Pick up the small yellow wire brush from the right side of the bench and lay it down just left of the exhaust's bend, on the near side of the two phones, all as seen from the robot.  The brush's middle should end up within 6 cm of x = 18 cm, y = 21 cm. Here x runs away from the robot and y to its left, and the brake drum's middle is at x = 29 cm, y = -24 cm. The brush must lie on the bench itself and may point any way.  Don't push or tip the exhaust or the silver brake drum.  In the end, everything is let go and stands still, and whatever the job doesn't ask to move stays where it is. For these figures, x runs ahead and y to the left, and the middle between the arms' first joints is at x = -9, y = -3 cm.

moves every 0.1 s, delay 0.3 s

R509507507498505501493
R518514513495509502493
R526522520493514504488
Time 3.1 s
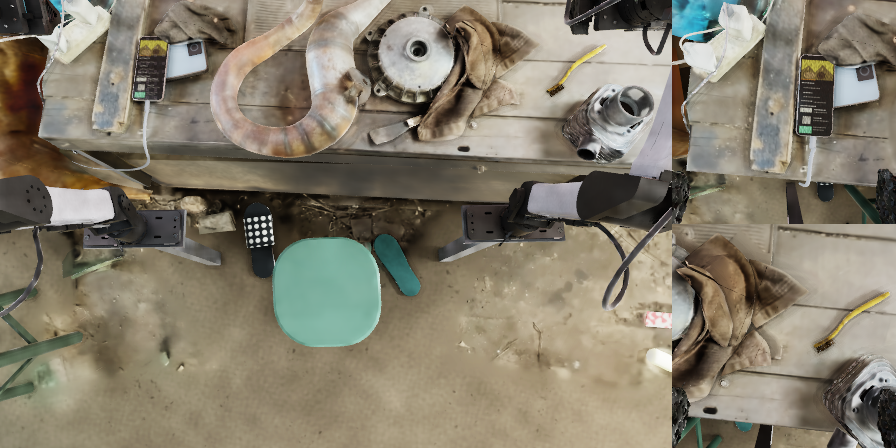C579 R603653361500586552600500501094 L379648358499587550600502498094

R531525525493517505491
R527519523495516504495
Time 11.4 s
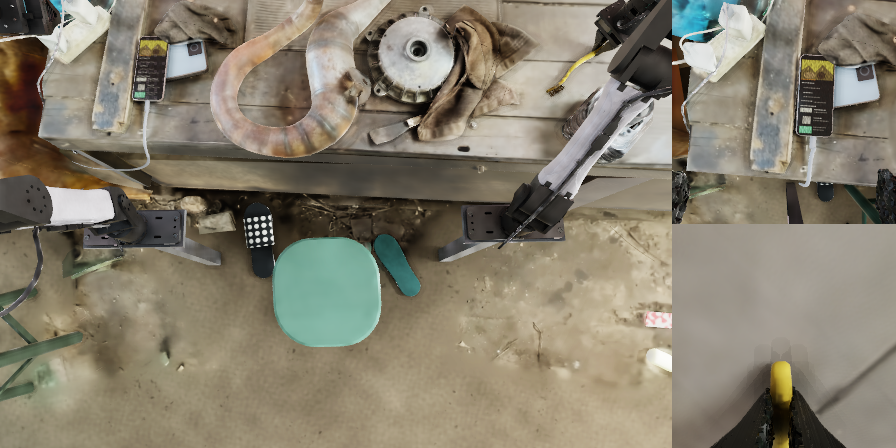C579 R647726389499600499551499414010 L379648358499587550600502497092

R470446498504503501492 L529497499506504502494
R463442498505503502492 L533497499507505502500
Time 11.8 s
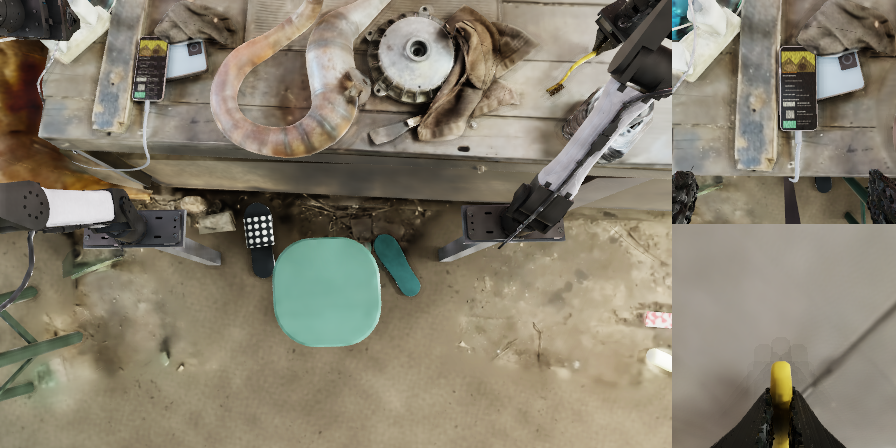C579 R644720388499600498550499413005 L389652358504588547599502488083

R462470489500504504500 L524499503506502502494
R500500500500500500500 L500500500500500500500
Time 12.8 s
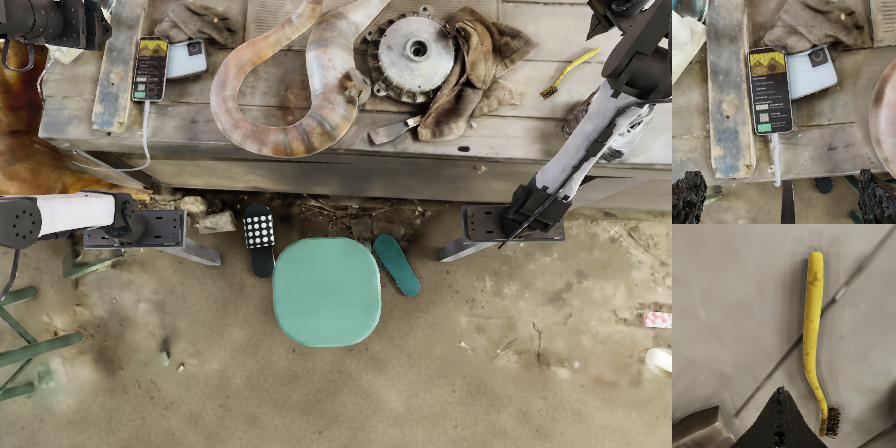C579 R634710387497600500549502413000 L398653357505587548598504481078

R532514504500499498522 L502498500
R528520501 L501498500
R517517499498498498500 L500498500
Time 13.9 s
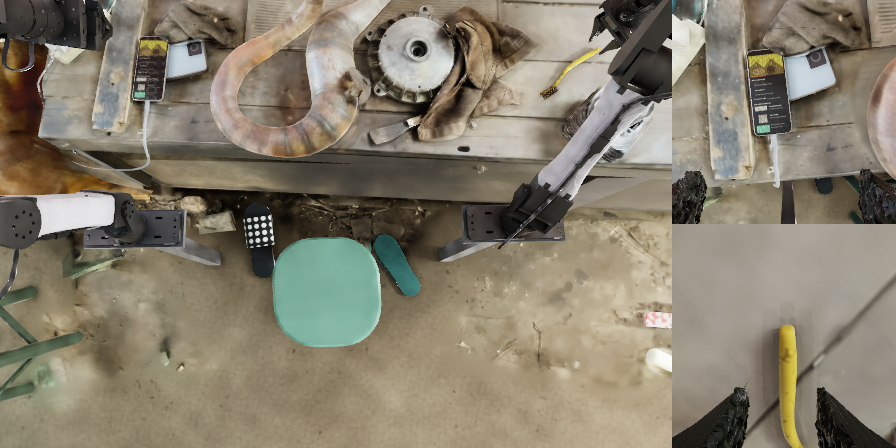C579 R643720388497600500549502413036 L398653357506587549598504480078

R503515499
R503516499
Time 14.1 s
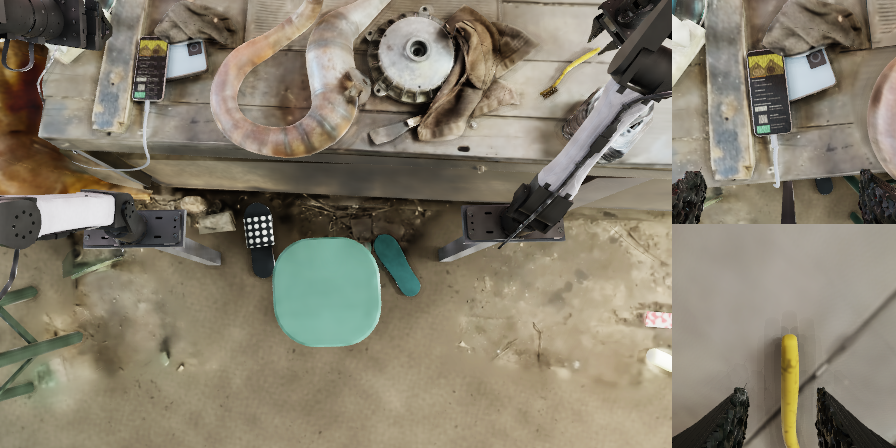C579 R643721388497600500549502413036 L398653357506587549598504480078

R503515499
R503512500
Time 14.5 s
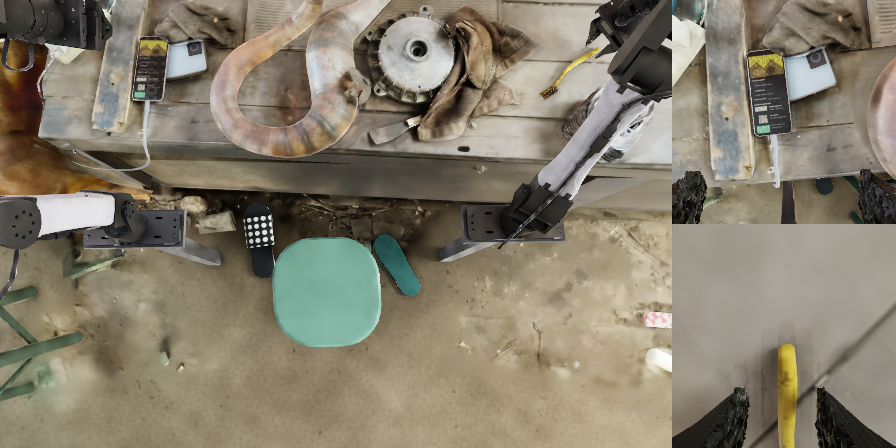C579 R643723388498600500549502413036 L398653357506587549598504480078

R502508498
R502508498
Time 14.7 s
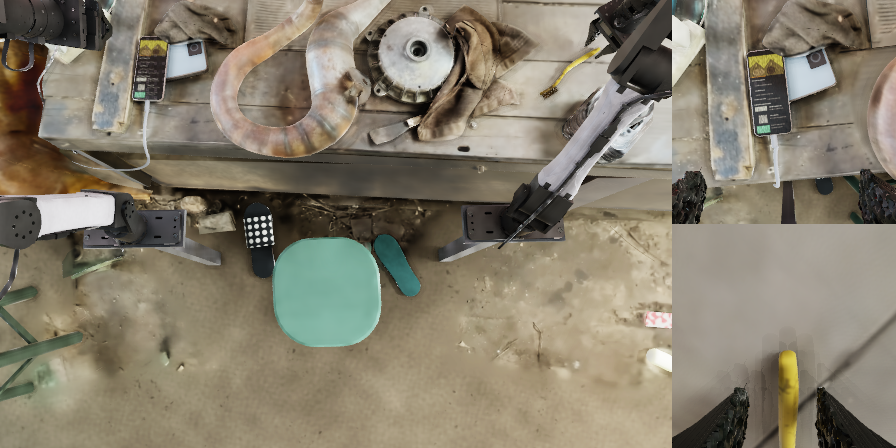C579 R644724388498600501549502413036 L398653357506587549598504480078

R502508498
R502507498
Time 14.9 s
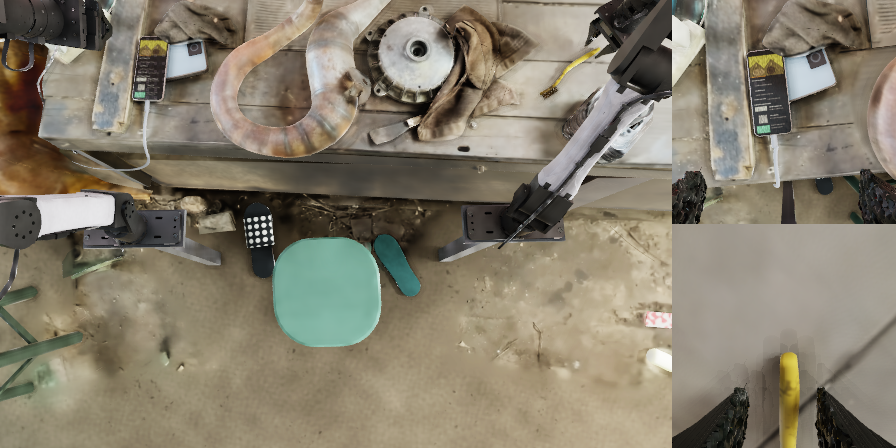C579 R644724388498600501549502413036 L398653357506587549598504480078

R501505498
R501502499
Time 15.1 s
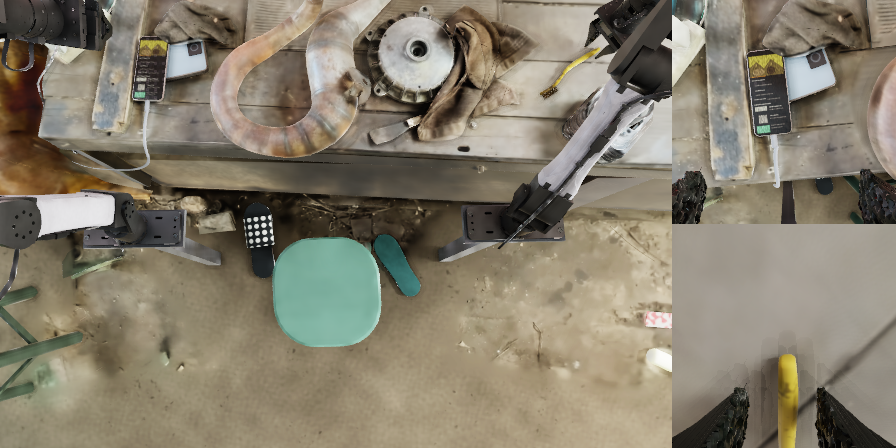C579 R644725388499600500549501413036 L398653357506587549598504480078

hold
hold
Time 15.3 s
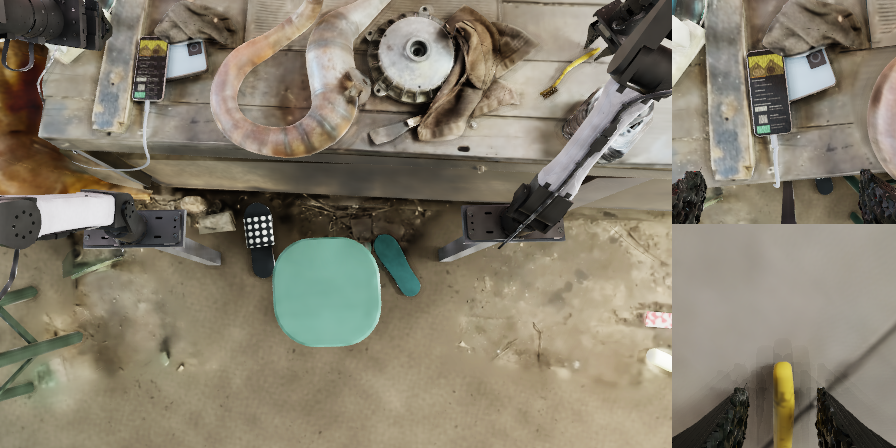C579 R644726388499600499550500413036 L398653357506587549598504480078

hold
hold
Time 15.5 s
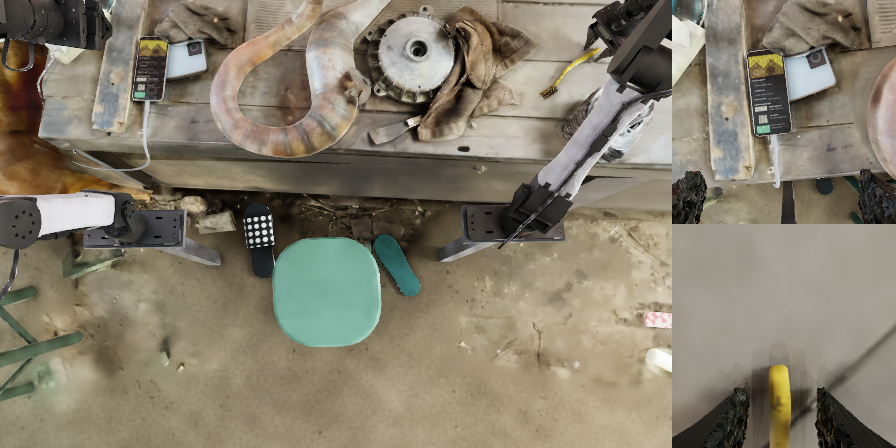C579 R644726387499600499550500413036 L398653357506587549598504480078

R500499501501501501465
R500499501501501501465
R499499501501500501486
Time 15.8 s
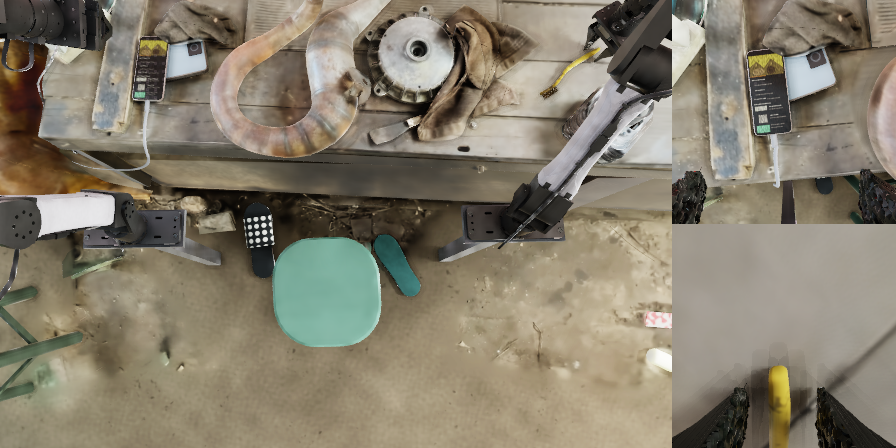C579 R645726388499600499550499413036 L398653357506587549598504480078

R499499501501500501492
R499499501501500501492
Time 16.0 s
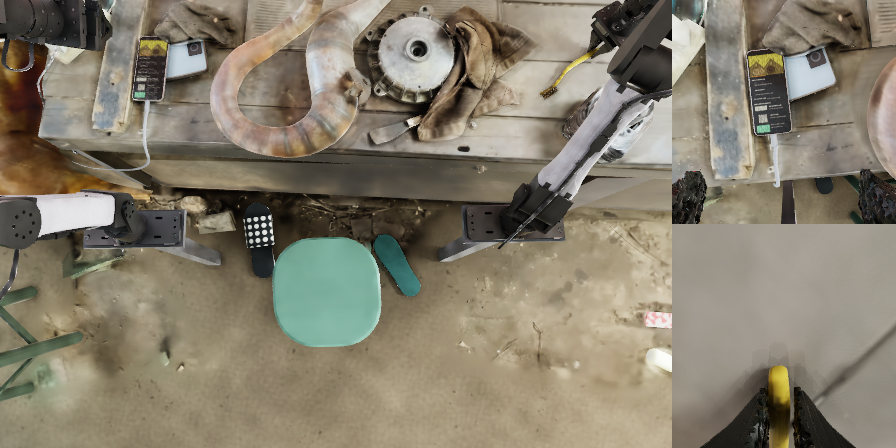C579 R645726388500600499550500413009 L398653357506587549598504480078

R499499501501500501492
hold
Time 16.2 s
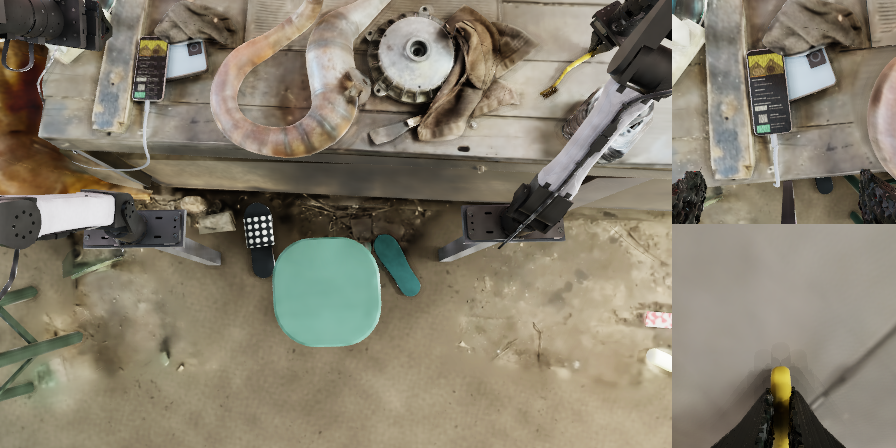C579 R645726388500600499550500413010 L398653357506587548598504480078

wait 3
R494485499 L508501500501502500467
R488472499501501501492 L516502500501503501467
R485465498 L518502500501503501484
R478454495501502502492 L519504501502502501500
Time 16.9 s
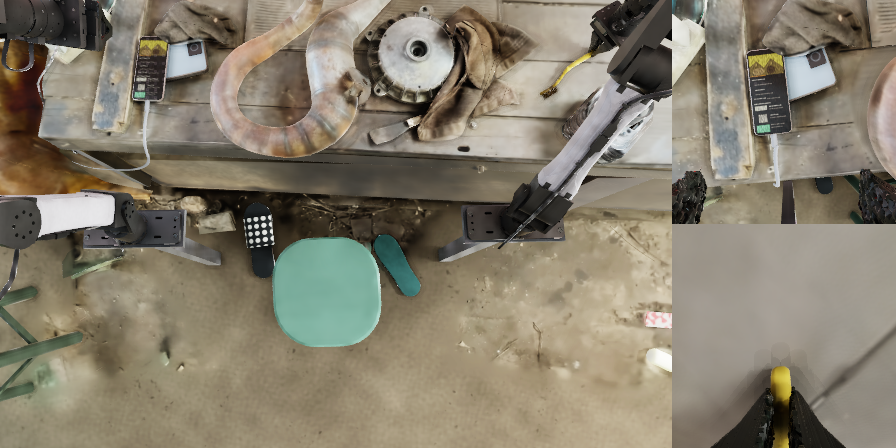C579 R645726388499600499550500413010 L399653357506587548598504479061

R470444496503503502492 L520505503503501501500
R464437497504504502492 L524506504503501501500
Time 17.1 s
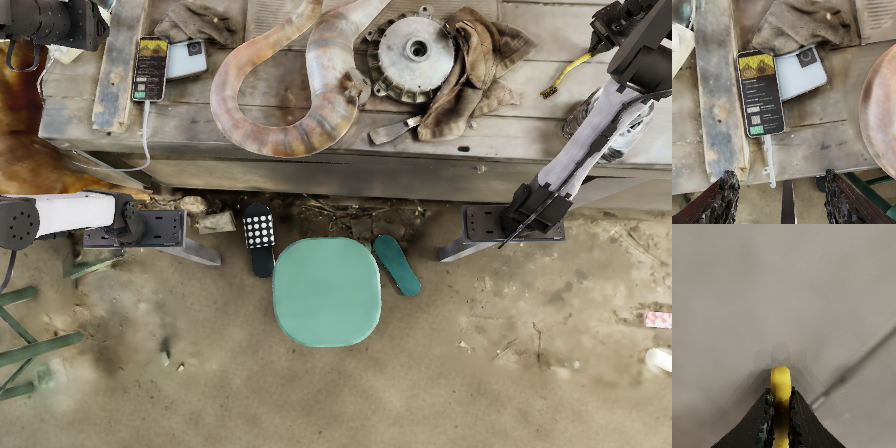C579 R644726387499600498550499413010 L404653356509587548596505473045

R469446496504504501492 L517506505503499501500
R466455492502504502492 L517506508504499501500
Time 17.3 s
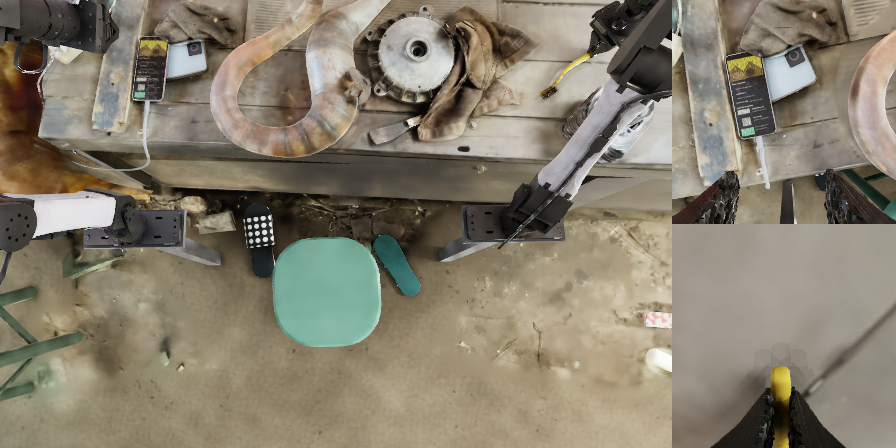C579 R641722387498600498550500413010 L407653356510587548595505470045

R462461488501505503492 L519508509504499501500
R455462485499505504492 L526509509504501501500
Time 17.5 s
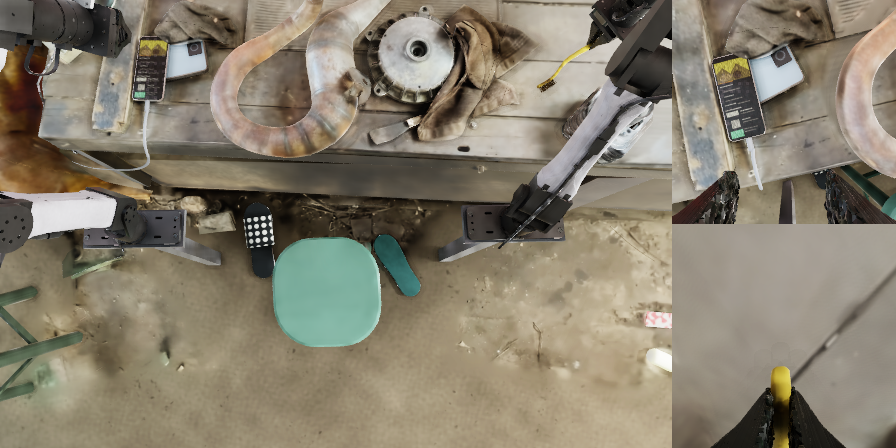C579 R637714388498600502550503413010 L412653355512587548594506466045

R462467487499504504492 L519508510504499500500
R461467487501505503492 L518509511504498501500
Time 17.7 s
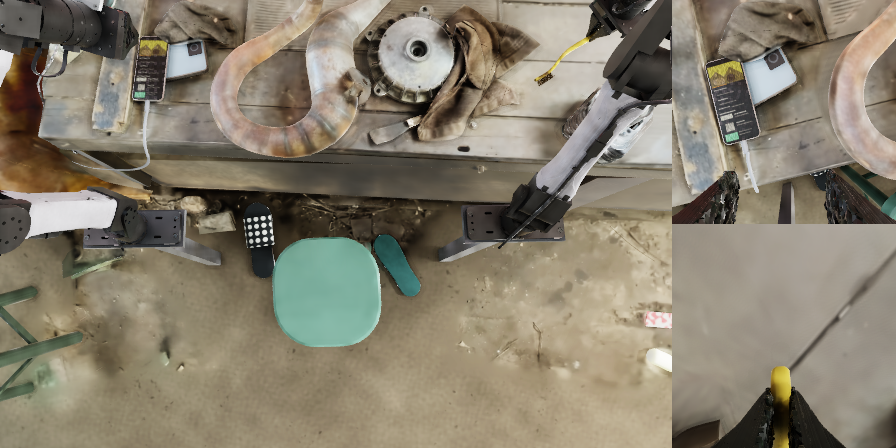C579 R634711388498600504549504413010 L415654354512587548593507464045

R459470485500505503492 L520509511504499501500
R452469483500505504492 L527510510504501501500
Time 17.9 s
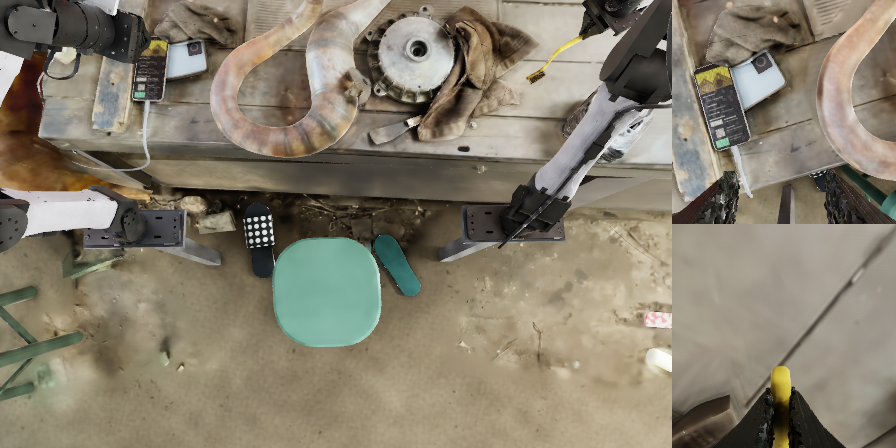C579 R627707388496600504549505413010 L420654354514586548591507460045

R461471489502505503492 L520510511504499500500
R461473487501505503492 L520510511504499500500
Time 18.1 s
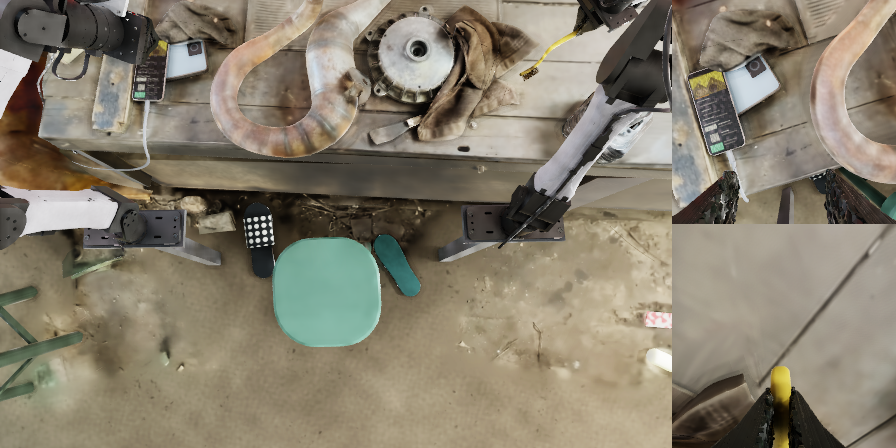C579 R623705386495600503547505412010 L423655354514586549591509459045

R460475485501506503492 L522509511505499501500
R453475484501506503492 L528510510505501501500
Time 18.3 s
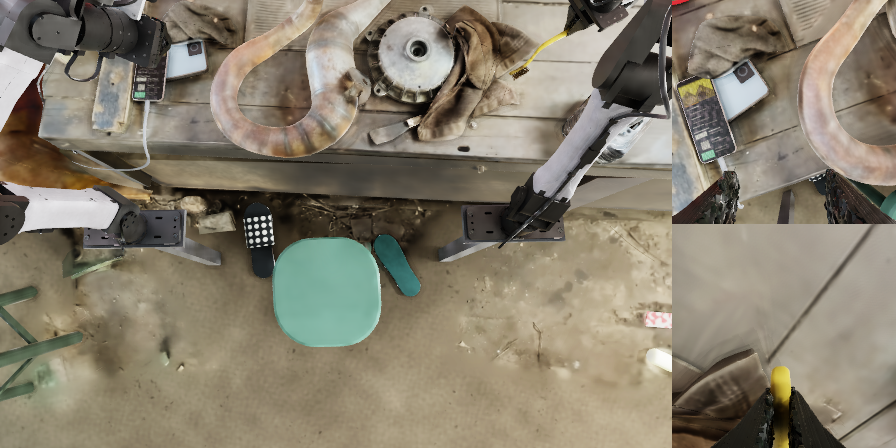C579 R616703386494600505547507412010 L428656354516586549589509455045

R460476487501505503492 L521509510504500500500
R462476489502506503492 L520509511505499500500
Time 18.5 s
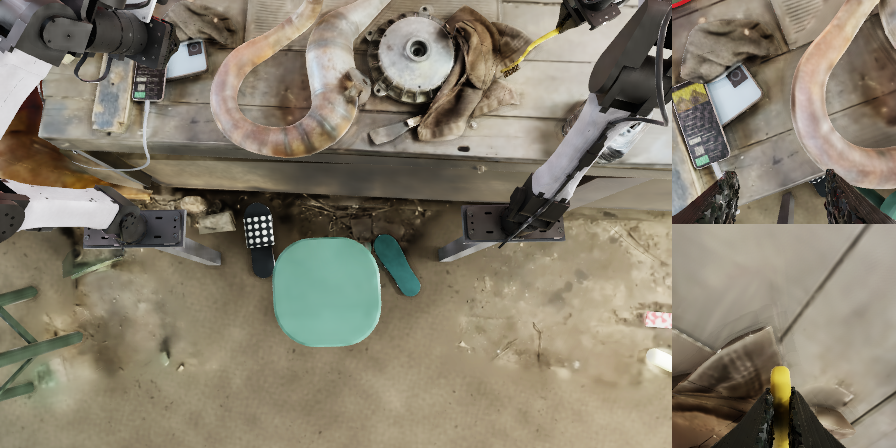C579 R612701385494600505546507411010 L431656354516585550588510454045

R461478488502506503492 L522510511505499500500
R455479485502506503492 L529512510505501501500
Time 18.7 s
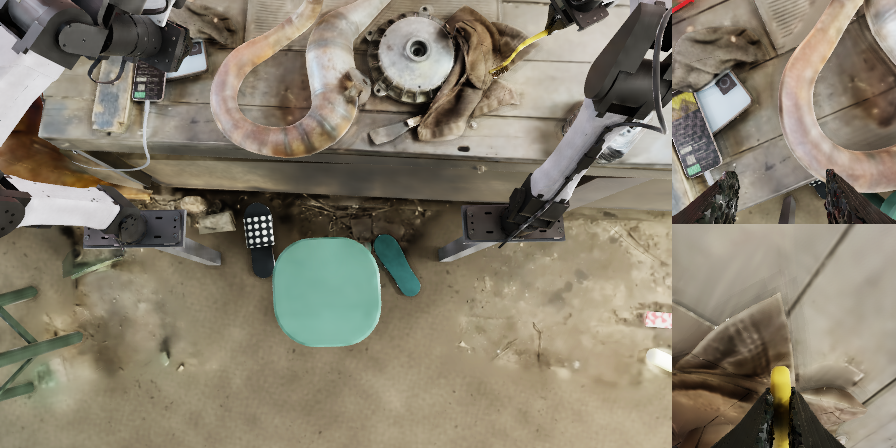C579 R604699384493600505546508412010 L436658354518585549586511450045

R462479488503505503492 L522511510504500500500
R463479490504506503492 L521510511504500500500
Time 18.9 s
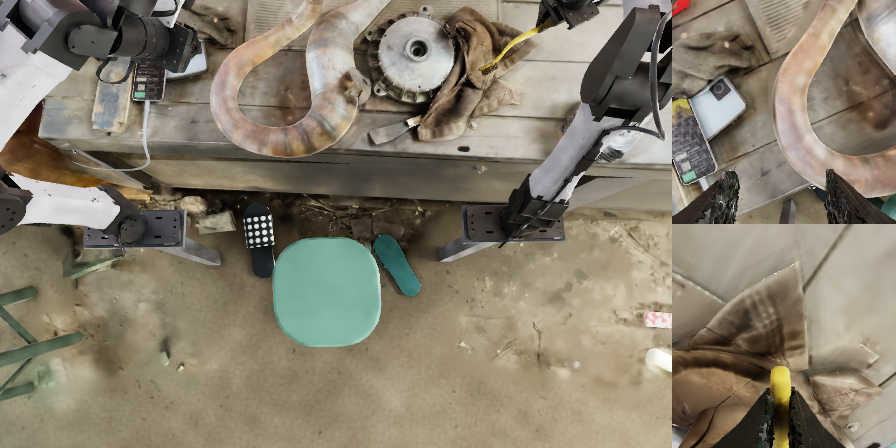C579 R600698384492600506544509411010 L438658354519584551585512449045

R463481492504507503492 L523509511505500500500
R457482491504507503492 L529511510505501500500
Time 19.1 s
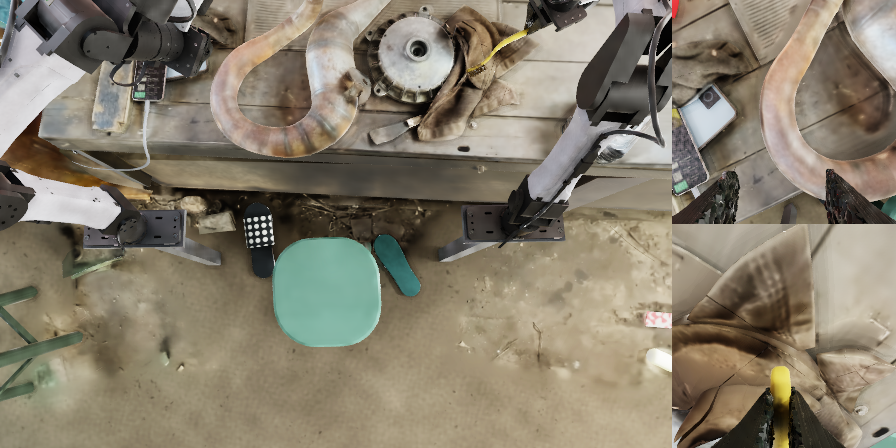C579 R592697382491599505545509411010 L443660354519584550583513446045

R463483493505505503492 L524509510505500500500
R463482494505506504492 L523507511505500499500
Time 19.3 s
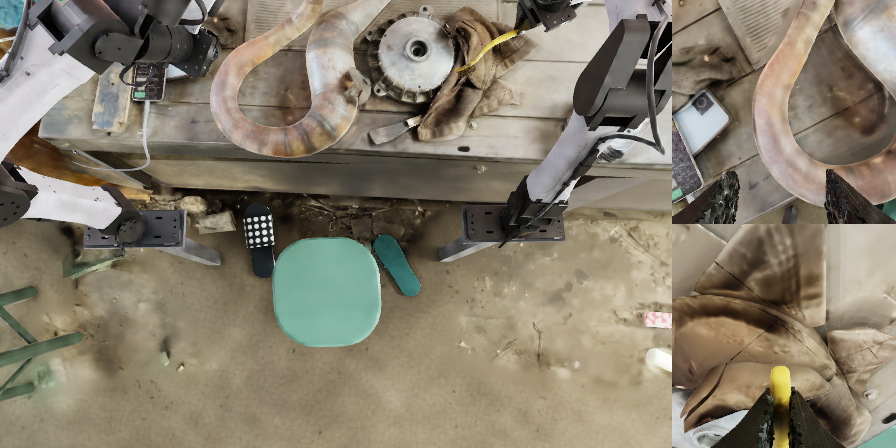C579 R588696381490599506542509410010 L446660354520584550582514444045

R463482494505507504492 L525506511506500498500
R456482493506507504492 L531507510506502498500
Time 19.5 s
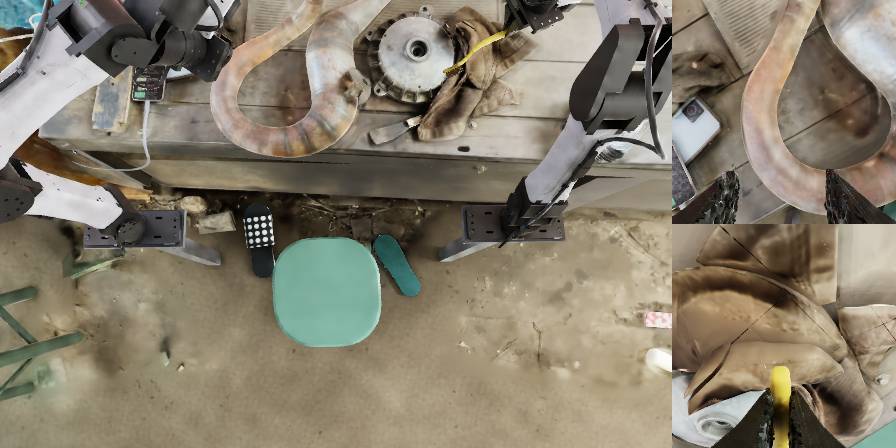C579 R580695380490599506543510410010 L451663354521584550579515441045

R463483493505505504492 L525505510506501498500
R464483493505506504492 L525504511506501498500
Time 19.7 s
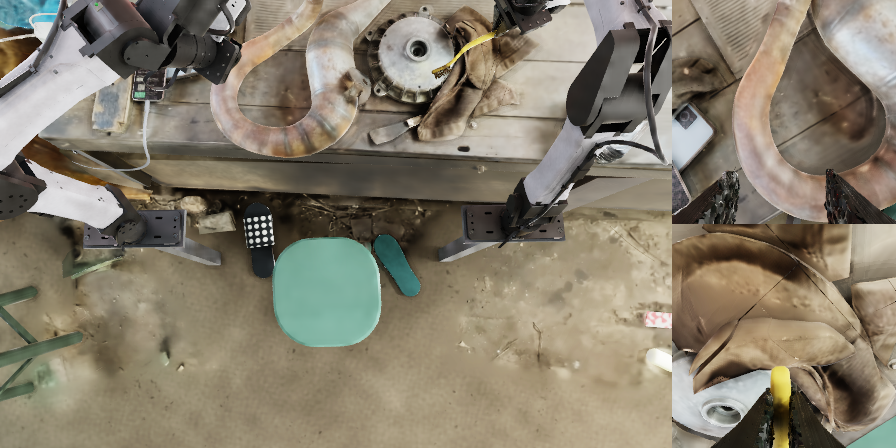C579 R576694380489599507540511409010 L454664354521584550578516440045

R463483494505507504492 L527503512507501498500
R457483493506507504492 L533504511507503499500
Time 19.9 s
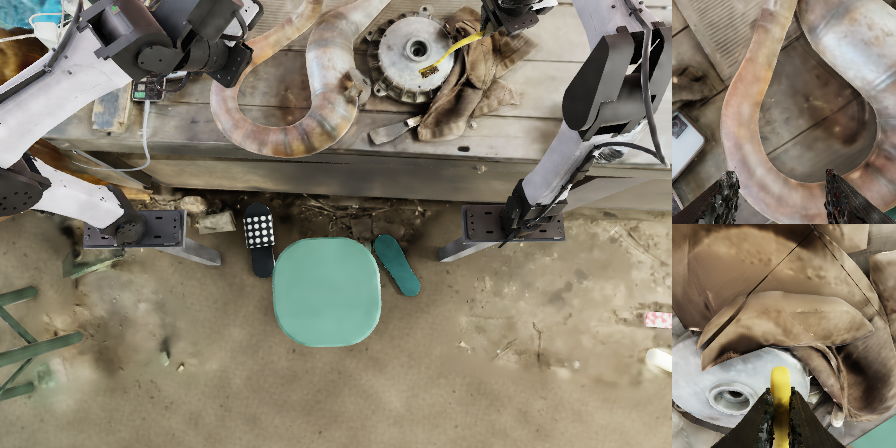C579 R568694378488599508541512410010 L458666353523584549576517437045

R464483494505506503492 L527502511506502498500
R466483495505506503492 L527500512507502498500
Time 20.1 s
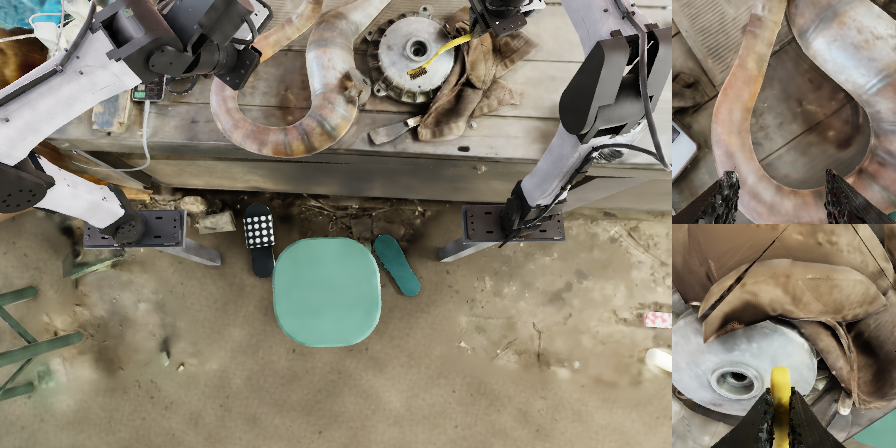C579 R564694378487599508539513409010 L461667353523583550575518436045

R466483496505507503492 L527499512507502498500
R459482496506507503492 L534501512507504498500
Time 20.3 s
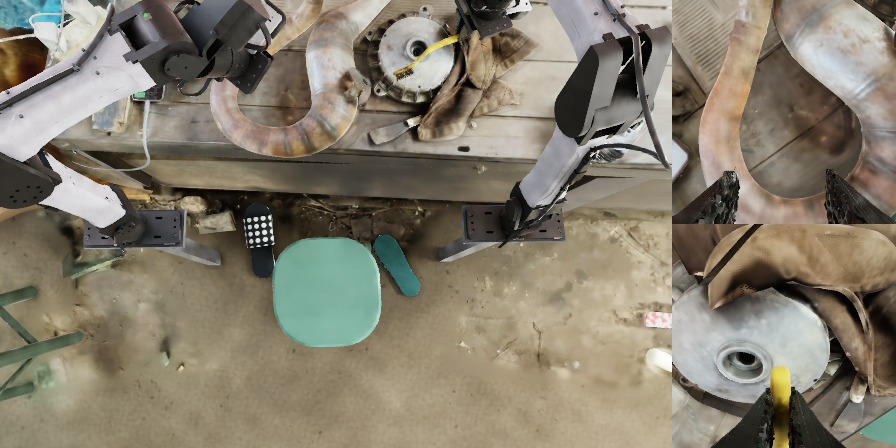C579 R556694376486599509539514409010 L466669353524584549572519433045

R465482498506505503492 L527502511507503498500
R465483501506505502492 L527503511507503498500
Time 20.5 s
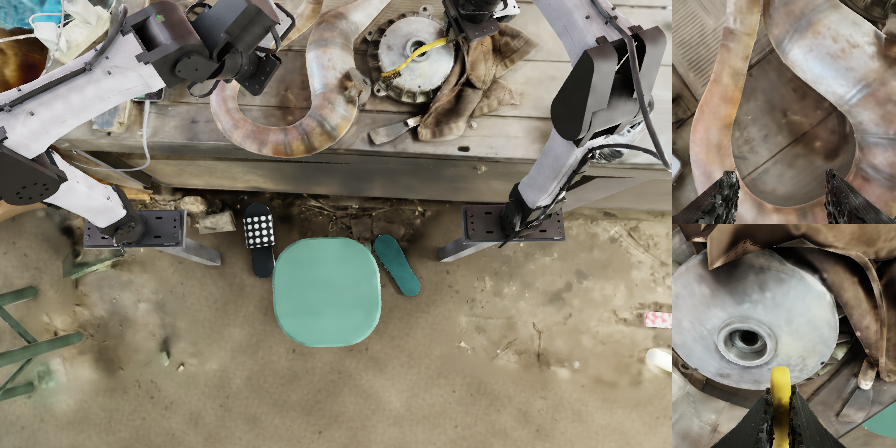C579 R552693375486599509537513408010 L469670353525583550571519432045

R464485503506506501492 L528502511507503498500
R460487503505506501492 L532504511507504498500
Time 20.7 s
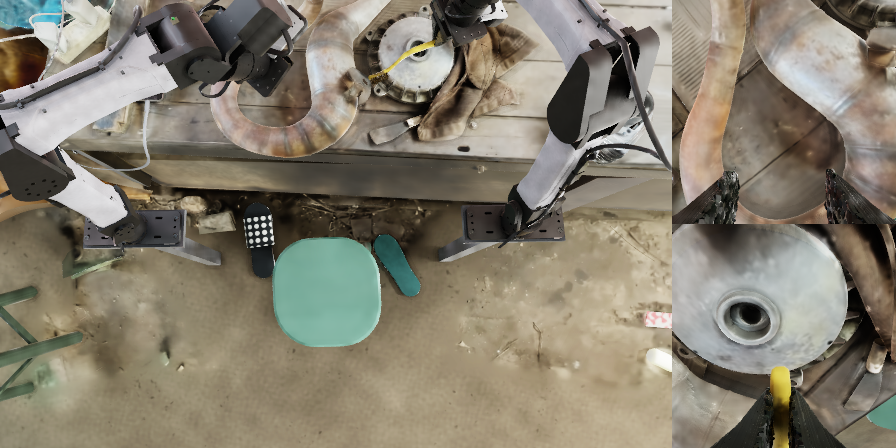C579 R544693373484598509538514409010 L474671353526583550569520430045

R465491501504504500492 L528503511506503499500
R472493502503505500492 L524502510506502498500
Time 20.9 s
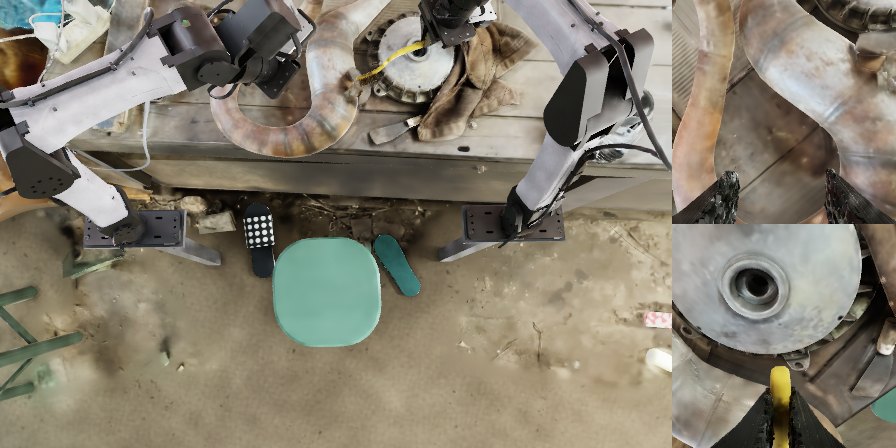C579 R540691373483598511536516408010 L476672353527582550567521429045

R478492504503506499492 L522499511506502498500
R478492504504505499492 L520500510506502498500
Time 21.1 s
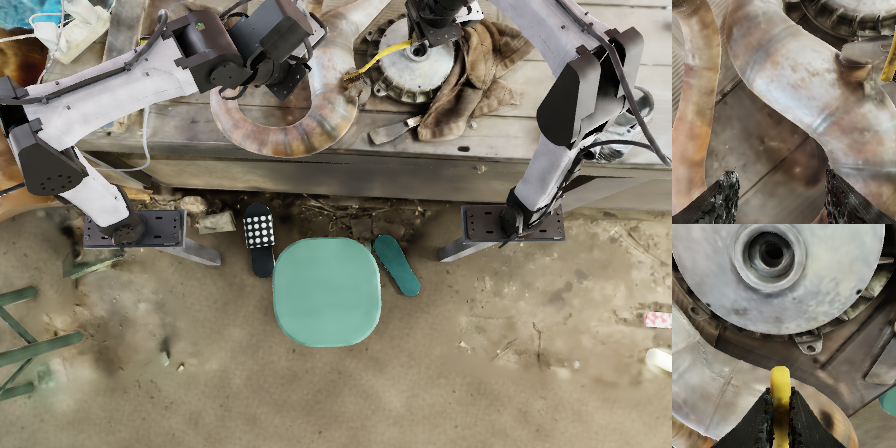C579 R533691372483598511537517409010 L481674353528582549564522427045

R480492502503504499492 L519500510506501498500
R485493501503504499492 L516501510506501498500
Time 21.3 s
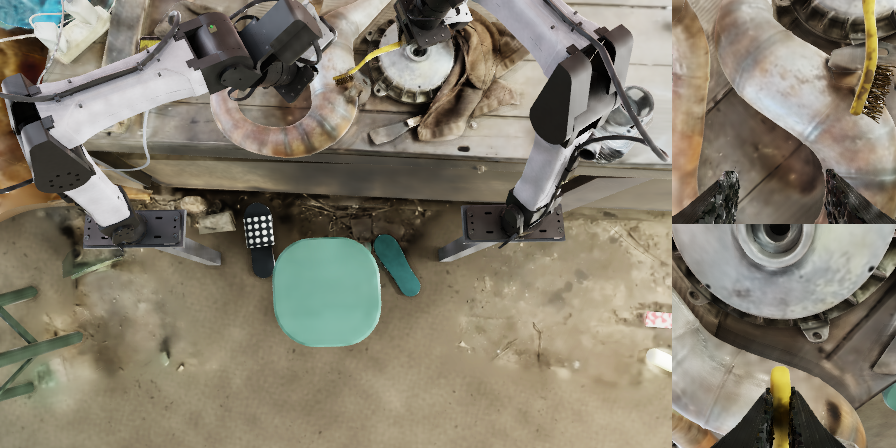C579 R530691372483598512536517408010 L483675353529582550563522426045

R488493502503504499492 L514499510505500498500
R490493501503504499492 L514498510505500498500
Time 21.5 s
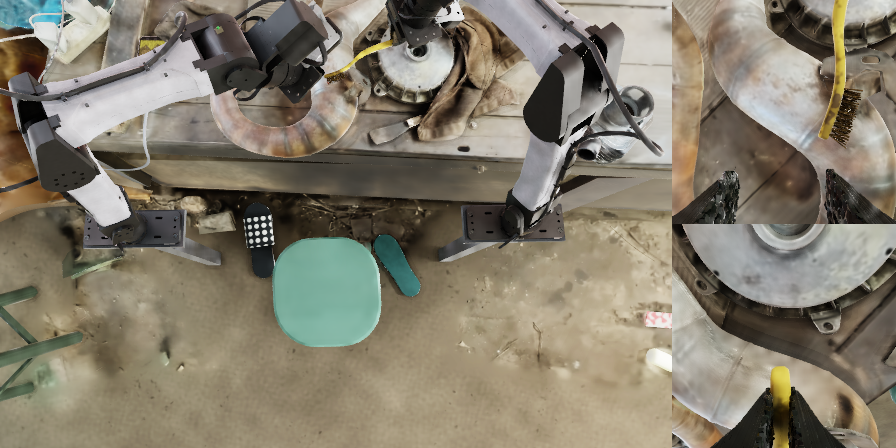C579 R526690372483598512536518408010 L486675353530581550561523425045

R489493501503503499492 L513498510505500498500
R489493501503503499492 L513500509505500498500
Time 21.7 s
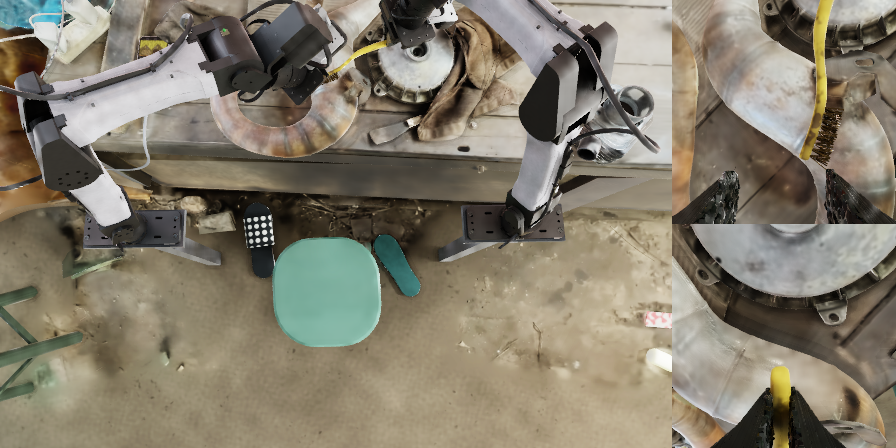C579 R524690372483598512535518408010 L487676353530581550560524424045

R489493502503503499492 L512501509505499498500
R492493502502503499492 L511500509505499498500
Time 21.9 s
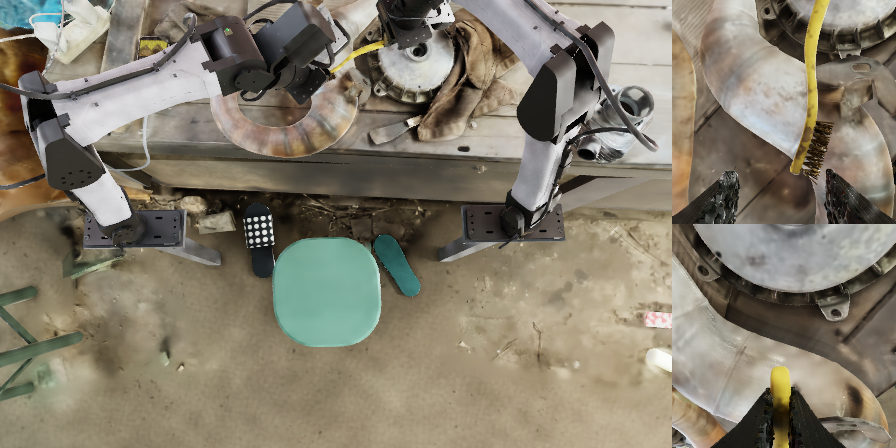C579 R522690372483598513534518408010 L488676353531581550560524424045

R495493502502503499492 L509498509504499497500
R498493501502502499492 L508497510504498497500
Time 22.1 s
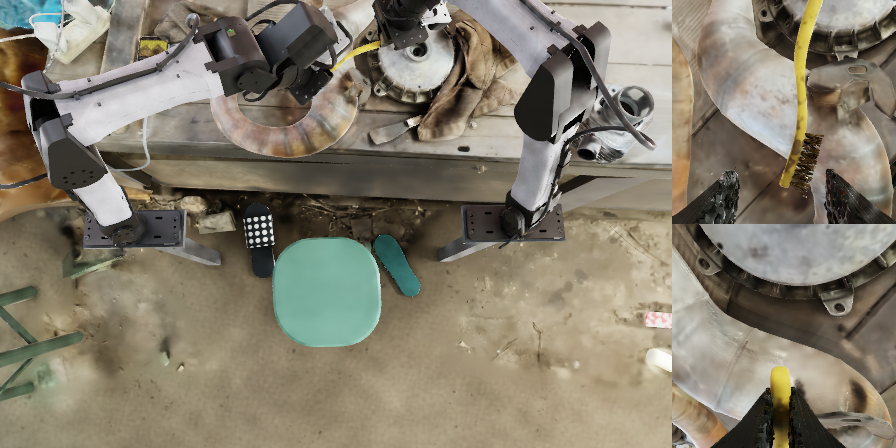C579 R521690372482598513534518408010 L489676353531581550559524423045

R499494500502502498492 L507496510504498497500
R500494500502502498492 L507497509504498497500
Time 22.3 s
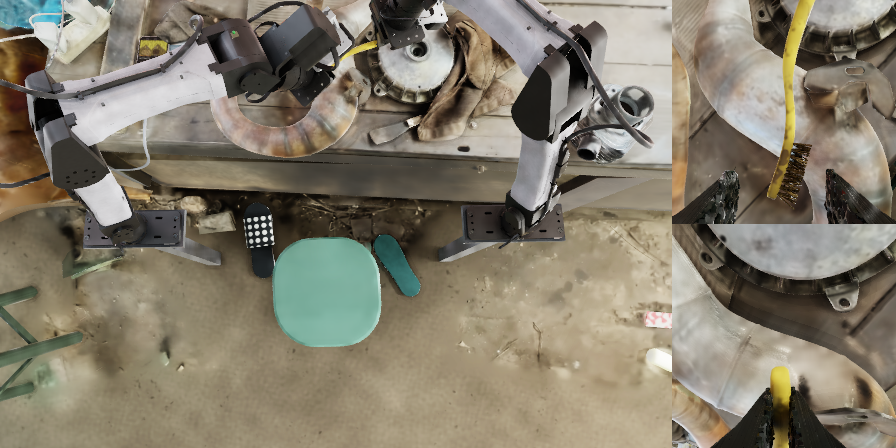C579 R520690372482597513534519408010 L489677353531581550559525423045

R500494500502502498492 L506498509504498498500
R500495499 L505499508503498498500
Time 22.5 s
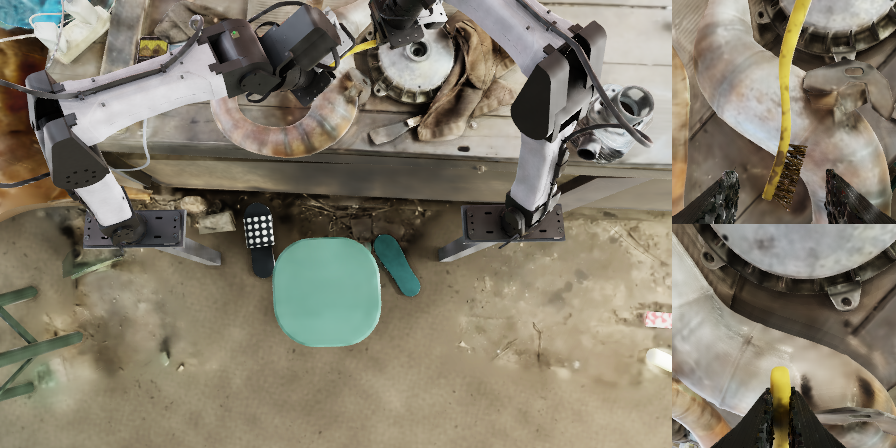C579 R520690372482597513534519408010 L490676353532581550559525423045

R501497499 L503499506502499499500
R502499499 L502498504
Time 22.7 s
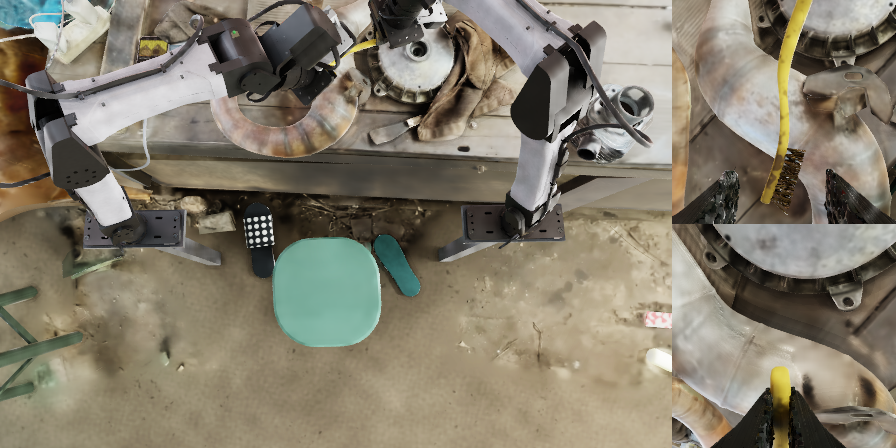C579 R519689373482597515533520408010 L490676354532580551559525423045

R502500499 L500498502
L499499501
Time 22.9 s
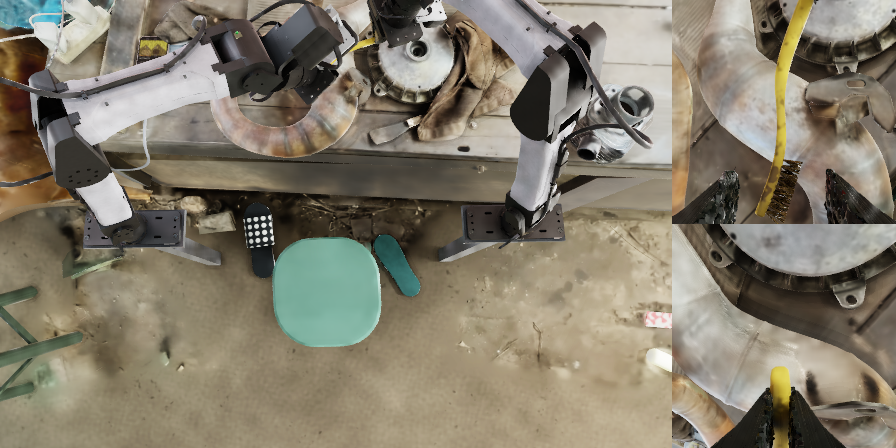C579 R519689373483597516533521408010 L491677355532579552560526424045

L499501500
L498501500
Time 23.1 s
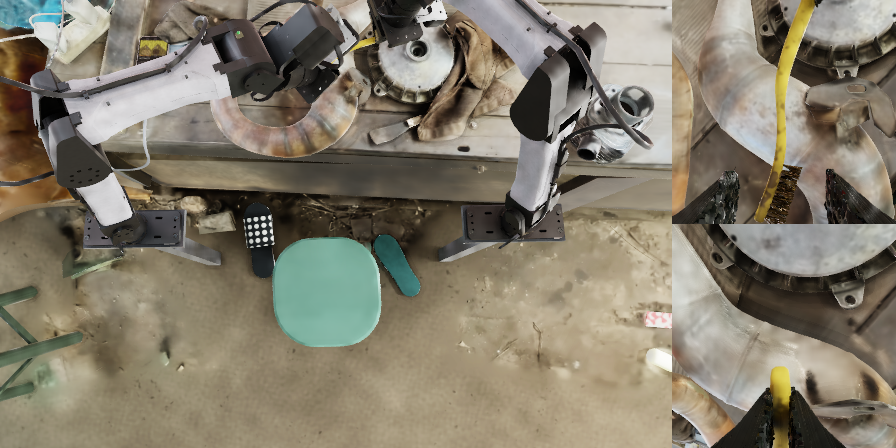C579 R519688373484597516532520408010 L492676355533578553560526424045

hold
hold
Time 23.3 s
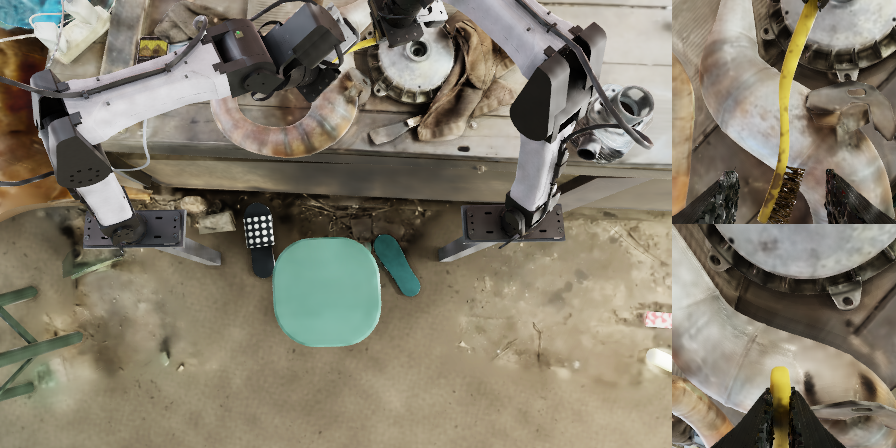C579 R520689372484598515532520408010 L492676355533578553560526425045

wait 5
L506507506500500500491
L511512512500499500491
L512512512499499500495
L513512514
